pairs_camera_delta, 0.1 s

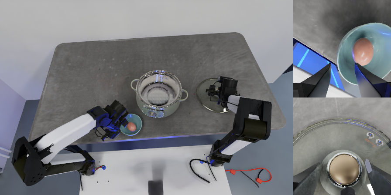R 415 -37 1013, 20 -20 96, 97 20 -16, 64. L -124 155 868, 19 36 91, 69 -71 14, 33. Camera 908, -2 -51 -86

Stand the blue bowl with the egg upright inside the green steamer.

R: position x=+0 y=+0 z=+0 grip=+1 | L: position x=-6 y=+5 z=-4 rotation rx=-0.2 ry=+0.0 rz=+0.5 grip=-1
